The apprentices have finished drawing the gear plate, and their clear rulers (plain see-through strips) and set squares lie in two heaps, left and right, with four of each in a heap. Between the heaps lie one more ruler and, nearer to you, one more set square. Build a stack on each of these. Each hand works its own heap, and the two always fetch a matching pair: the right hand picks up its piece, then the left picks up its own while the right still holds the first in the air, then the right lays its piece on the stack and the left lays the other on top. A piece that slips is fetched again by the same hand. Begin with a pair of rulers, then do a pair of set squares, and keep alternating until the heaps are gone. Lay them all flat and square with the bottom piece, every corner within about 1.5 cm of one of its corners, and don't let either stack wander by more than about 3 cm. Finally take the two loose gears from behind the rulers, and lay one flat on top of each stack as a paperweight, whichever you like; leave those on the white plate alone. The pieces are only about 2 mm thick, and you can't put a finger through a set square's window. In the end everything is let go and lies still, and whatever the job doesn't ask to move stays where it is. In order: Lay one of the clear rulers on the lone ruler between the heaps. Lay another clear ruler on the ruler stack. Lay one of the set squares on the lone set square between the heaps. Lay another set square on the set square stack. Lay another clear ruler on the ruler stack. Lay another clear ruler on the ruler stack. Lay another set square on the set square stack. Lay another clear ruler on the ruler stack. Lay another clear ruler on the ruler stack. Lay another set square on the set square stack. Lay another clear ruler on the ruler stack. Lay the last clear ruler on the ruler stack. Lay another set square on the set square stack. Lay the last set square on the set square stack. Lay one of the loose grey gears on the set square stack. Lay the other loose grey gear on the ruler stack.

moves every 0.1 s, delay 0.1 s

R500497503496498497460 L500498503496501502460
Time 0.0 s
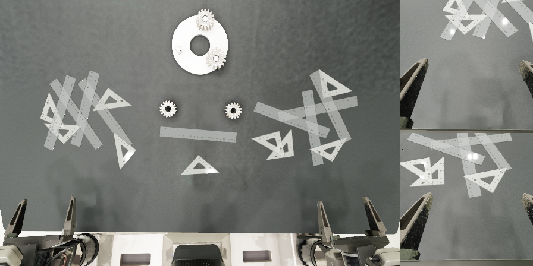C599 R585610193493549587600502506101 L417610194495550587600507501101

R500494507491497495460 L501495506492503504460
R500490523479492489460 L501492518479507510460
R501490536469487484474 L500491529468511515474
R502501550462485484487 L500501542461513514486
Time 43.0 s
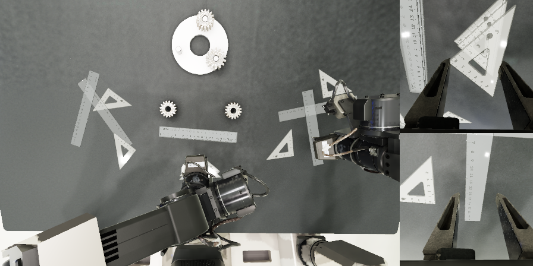C599 R581628225500600500597500523042 L504627206506600504506504400053

hold
hold
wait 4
L500504499
L500508499
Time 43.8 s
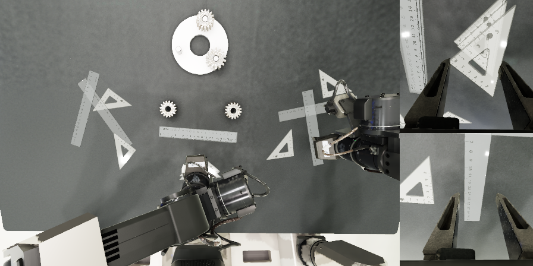C599 R581628225500600499597500523042 L504627206506600504506504400053

L499516499
L498522499
R500505500 L497520500
R501510500 L497515500
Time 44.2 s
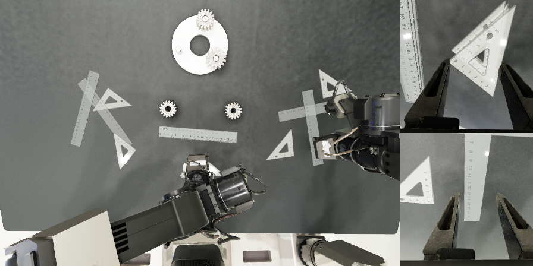C599 R581629225500600500597500523042 L505632206507600505505504400053

R501519499 L499509500
R500525498 L499506500
R500522497 L499504500499499501514
R500517497 L499503500499499501512
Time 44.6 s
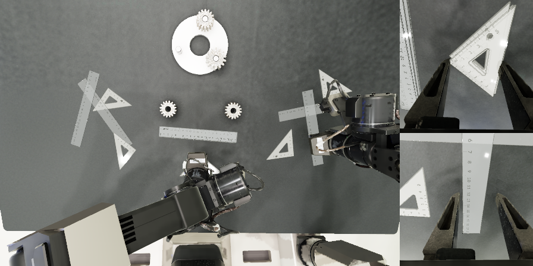C599 R581636226500600500597500522042 L505635205506600504505504400056

R500511498 L499501500500500500507
R500507498 L500499500
R500504499500500500472 L500491500
R500504499500500500472 L500483500
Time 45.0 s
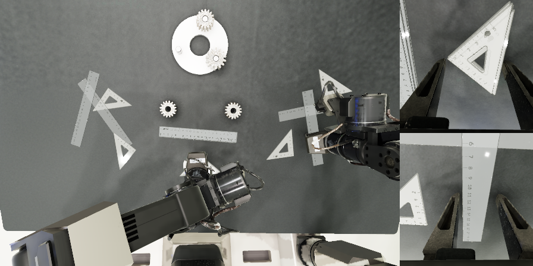C599 R581638226499600500597501522030 L504635205505600504505503400064

R500503498500500500485 L498477502500498499500
R500503497499500500488 L497475504500497499500
R500499498499500500488 L483484510500492500500
R500495497499500500488 L471493515501487500500
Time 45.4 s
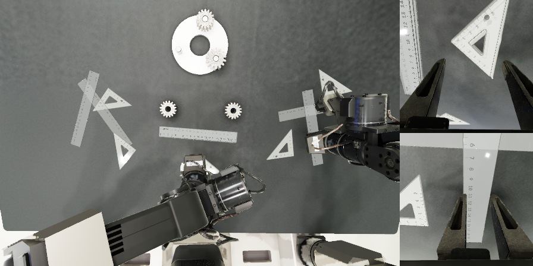C599 R581638226499600501597501522027 L502628206505600503509503400064

R500483498 L450496523500479501477
R500472501 L437494528499474501477
R499465504 L429490533499471500488
R499463504 L427488534500469500500
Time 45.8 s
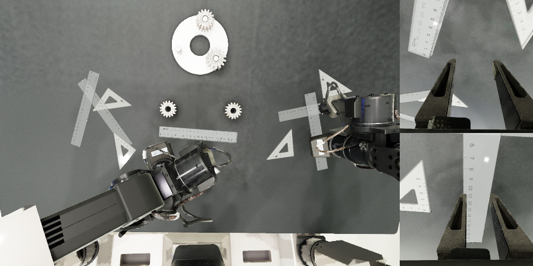C599 R582631224500600497598501522027 L480627216502600502540501408041

R500472503 L425491534500468501500
R499480503 L425494533500469501500
R499489502 L425498533500469501500
R499494502 L426501532500469501500
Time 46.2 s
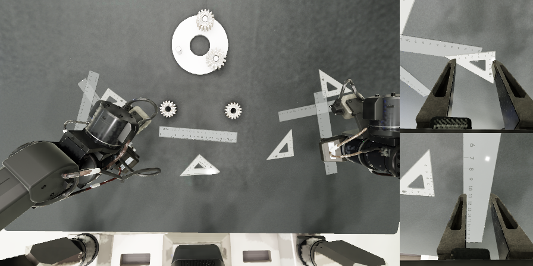C599 R582624225500600498598501522027 L453625229501600501574500433041

R499497501 L433505529500472502500
R499497501 L440507526500475502500
R499497501 L459508518499483501500
R499497501 L472508511499489501500
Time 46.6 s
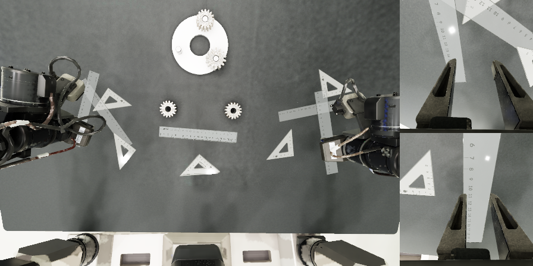C599 R582624225500600498598501522027 L430627238499600501592501461041

R500497501 L488506505499495500500
R500498500 L495503502
hold
hold
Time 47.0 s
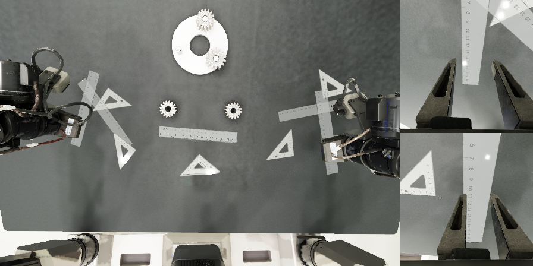C599 R582623225499600499598501522027 L427628239499600499593500464041

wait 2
R498500500 L499505500
R497500500500498500490 L499510500
R489500500500494500490 L499519499
R481501500500491500490 L500525498
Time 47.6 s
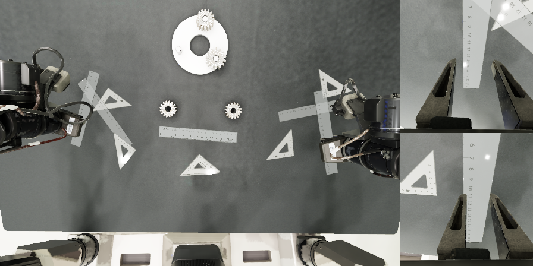C599 R580623225500600500597500525027 L427631240500600501593501464041

R467501500499484501490 L500523497
R458501500499480501490 L500518497
R449503500499476501490 L500511498
R445503499499473501490 L500506499
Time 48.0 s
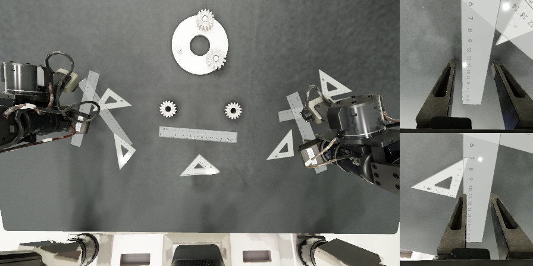C599 R565622226499600501587500549027 L427638240500600500593500464041

R442504499498472501490 L500503499500500500472
R441504499498472500490 L500503499500500500472
R441505499498472500490 L499503499500500501485
R440506499498473500490 L499503499500500501488
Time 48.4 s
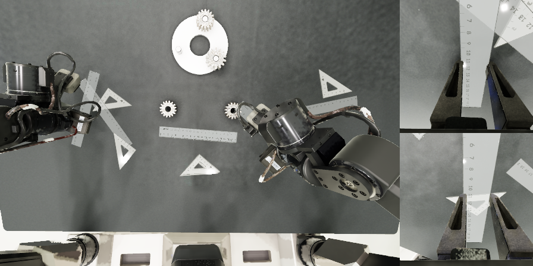C599 R543622226498600499562502579027 L428638240501600500593499464027

R441506499499473500490 L498499499499500501488
R441507498499473499490 L499495498499500501488
R445509498498475499490 L499483499
R448513498498477499490 L500471501
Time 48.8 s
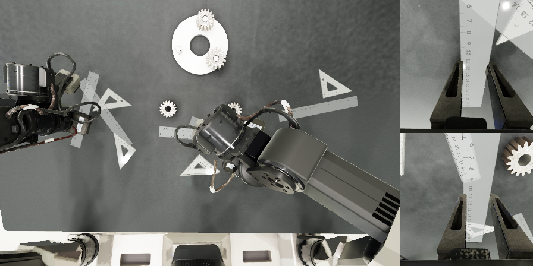C599 R521621226498600498529502596027 L427637238499600498593500464027

R460515498500483500490 L501464504
R469516498501488501490 L501463504
R483512498501493501490 L501472503
R491507499501496501490 L501481503
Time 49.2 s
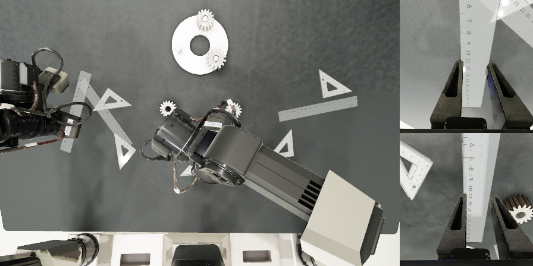C599 R509626226497600499511502599027 L427626239499600499593500464027

R497504499 L500489501
R499502500 L500494501
L500497501
L501497501
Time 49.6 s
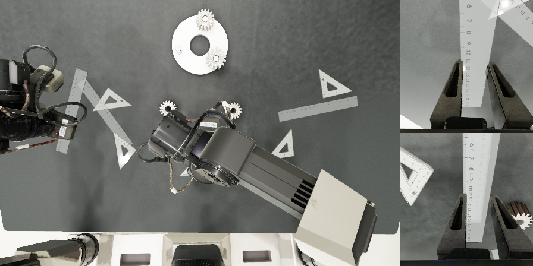C599 R508626226497600499509501600027 L427624239499600499593500464027

L501497501
L500497501
L500498500
hold
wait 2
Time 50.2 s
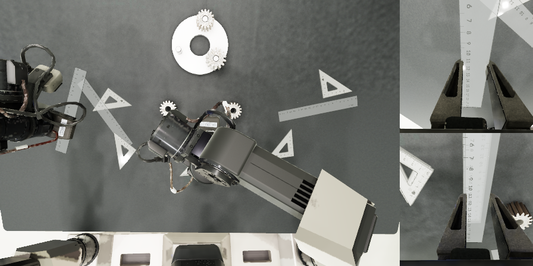C599 R508626226497600499509501600027 L427623240500600500593500464027

hold
R500505500499501499490 L500500500
R501509500499501498490 L501499500
R501515499498500498490
R501518499498500498490
R501517499
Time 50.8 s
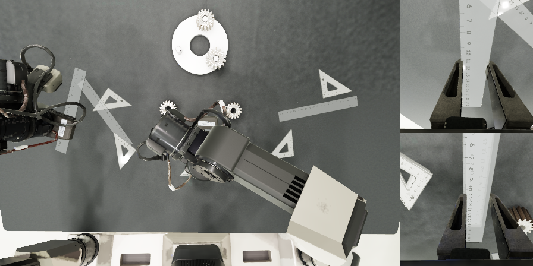C599 R508630226499600499509502600027 L427623240500600500593500464027

R501513498
R501508498
R501505499
R501502500499500500514
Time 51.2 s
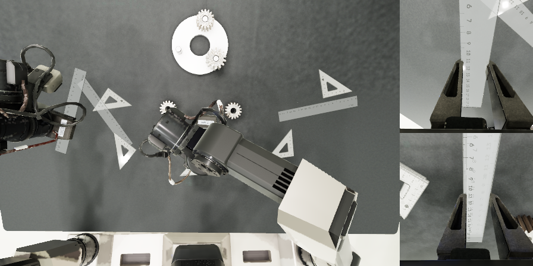C599 R508634226499600498509502600027 L427623239500600499593500464027

R501501500499500500512
R501501500499500500508
R501500499
R501492500
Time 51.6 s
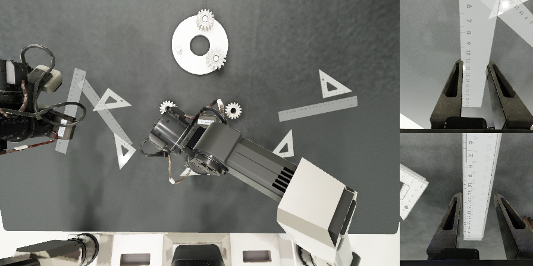C599 R508634226499600497509503600038 L427623240500600500593500464027

R501485500
R501480500501503501500 L503500500500502500490
R502478499502506502500 L506500499500503500490
R515481496501518501500 L523500496500512500490
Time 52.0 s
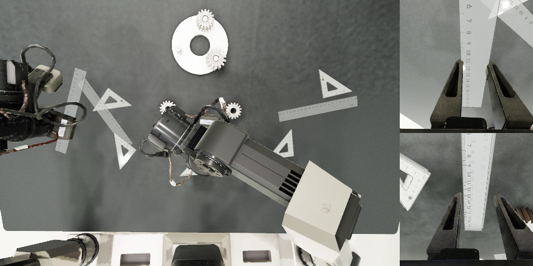C599 R509630225500600496511504599038 L428623240499600500593500464027

R528483497501530500500 L538500493500520500490
R544489493500542499529 L559501489500529499490
R554493493501553500529 L570501487500535500490
R560493491501556500516 L578502485499539500490
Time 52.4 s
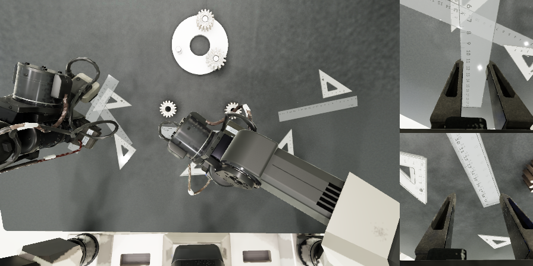C599 R523627222500600498567502574065 L447622236498600502574503433027

R561492490502557500500 L580503485498539500490
R560494490502557500500 L580505484498539500490
R560496489501557500500 L580507485499539500490
R557499490501554500500 L575510485499536501490
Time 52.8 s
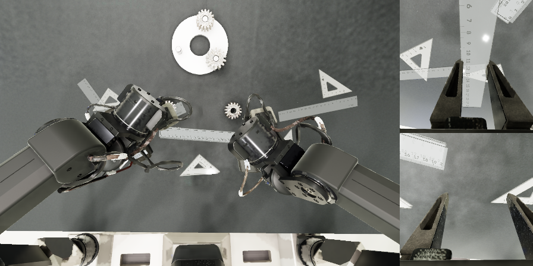C599 R545626218500600499600500499066 L477622232498600503529503404027

R553502490501551500500 L571513485499533501490
R540504492501538500500 L552514488499525501490
R529504494501527500500 L537514490500517501490
R515503497501514500500 L517510495500508501490
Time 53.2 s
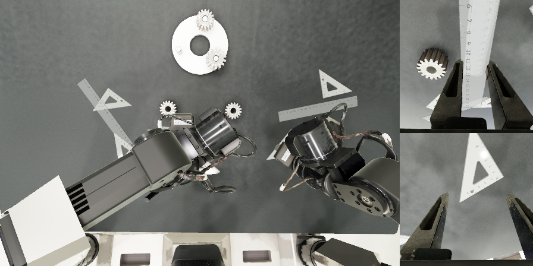C599 R561628214500600499583499444066 L498625227498600503493503400027

R507501499500505500500 L508505498
L502502499
L501501499
hold
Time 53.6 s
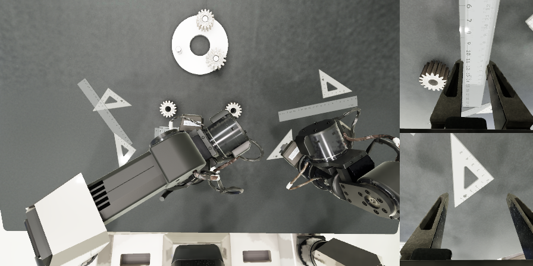C599 R563629214500600499581499441066 L499626227498600503491503400027

L501501499
hold
L500504499
R500499500 L500508499
L499513499
L499515500
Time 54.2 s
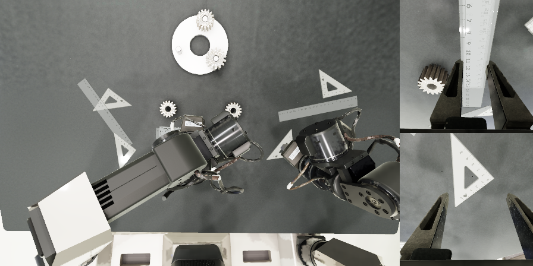C599 R563628214500600499580499440066 L500629226499600503490503401027

R500505500 L498513501
R501510500 L498511501
R501518500 L499507500
R501524500500500499500 L498504500
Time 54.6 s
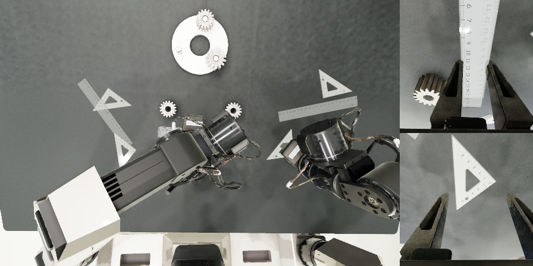C599 R563630215499600501580501440066 L500633227498600504490503401027

R501522498 L499502500499500500514
R501518497 L499502500499500500512
R501512498 L499501501500500500507
R501508498
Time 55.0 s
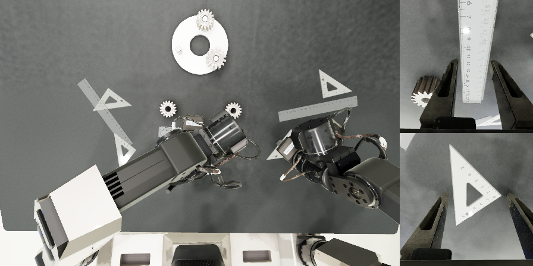C599 R563637215500600501580501439066 L500634226498600503489503401037

R500504498499500500474 L499493501
R500503499499500500474 L499486501
R500503499499500499486 L495481500500504500500
R500503499499500499488 L490479498500510499500
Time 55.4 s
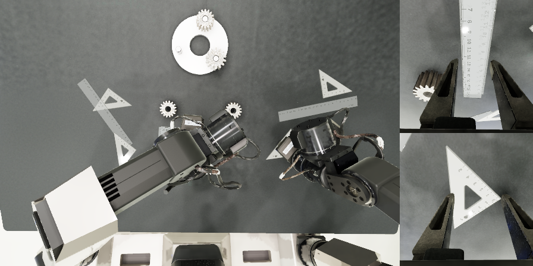C599 R563638215500600501579501439053 L499630226498600502487502401037

R500498499499499500488 L469482492500527499500
R500494499499499500488 L449486488499542499500
R500483499 L433492484499549500530
R500473501 L428497485500551499530
